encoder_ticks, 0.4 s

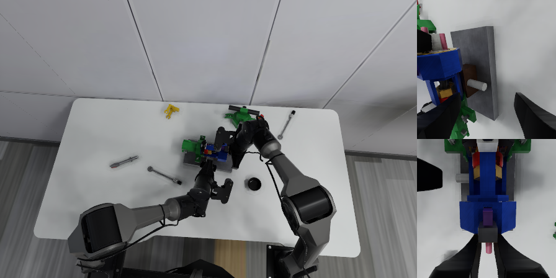R joints 24 112 -83 12 59 -65, 361 -110 107, 2 22 -97, 99 -13 -1, 14. L joints -64 112 -65 53 39 -1, 280 -25 85, 59 -8 -80, -78 20 -59, 70. Camera 58 -45 958, 38 3 -92, 5 -100 -1
2316,3324,1103,2180,2721,1303,14,1315,3319,1303,2651,2493,2033,70

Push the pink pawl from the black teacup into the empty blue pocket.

2309,3315,1116,2183,2714,1296,14,1315,3319,1303,2651,2493,2033,70
